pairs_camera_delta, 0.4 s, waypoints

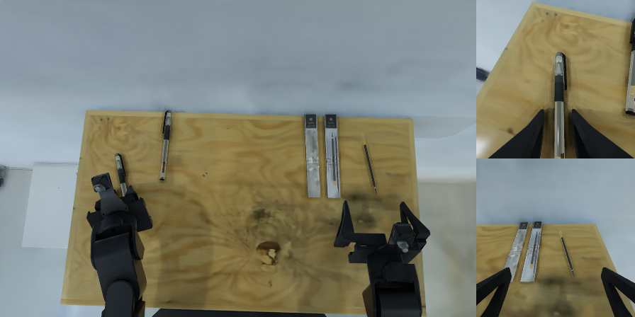R 243 89 727, 1 -83 55, 100 2 0, 99. L -227 69 808, -18 -51 84, 97 -26 5, 30. Camera 816, 0 -22 -98

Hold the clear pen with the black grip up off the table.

L: position x=+2 y=+1 z=+6 rotation rx=-0.1 ry=-0.2 rz=+0.1 grip=-30
